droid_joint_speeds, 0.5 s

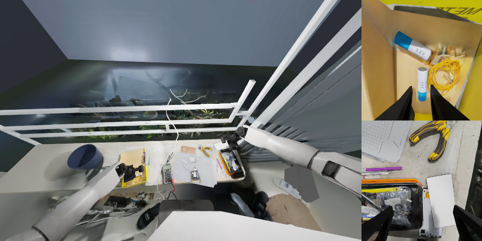R joints -49 -55 83 77 -5 -5 56, 536 -319 129, -5 29 -96, 99 15 0, 84. L joints -13 56 -27 -91 -15 28 48, 328 425 25, 2 -8 -100, -94 -33 1, 26. Torso joints -310. Base. Camera 161 61 918, 63 0 -77, 0 -100 1

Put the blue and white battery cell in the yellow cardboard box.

[0.00, 0.00, 0.00, 0.00, 0.00, 0.00, 0.00, 0.06, -0.32, 0.32, 0.39, -0.42, 0.36, -0.01, -0.01, 0.50, 0.000, 0.000, 0.000, 0.000]
